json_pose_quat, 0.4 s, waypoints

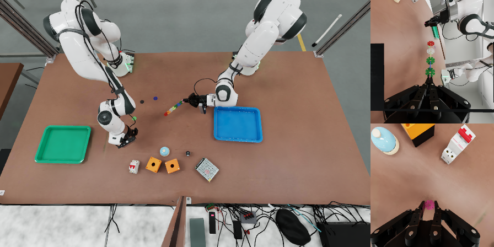R 601 -348 44, 8 1 -100, 59 -81 4, 31. L 340 13 106, -17 -94 -30, -29 -24 92, 2. Camera 848 29 1043, -34 -1 -94, 0 100 -1
{"right": {"position": [0.601, -0.348, 0.044], "rotation": [0.010, 0.950, 0.309, 0.039], "gripper": 0.031}, "left": {"position": [0.340, 0.013, 0.106], "rotation": [0.591, 0.788, -0.171, 0.020], "gripper": 0.002}}

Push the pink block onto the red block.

{"right": {"position": [0.553, -0.294, 0.076], "rotation": [0.050, 0.826, 0.552, 0.102], "gripper": 0.000}, "left": {"rotation": [0.590, 0.789, -0.171, 0.020], "gripper": 0.000}}
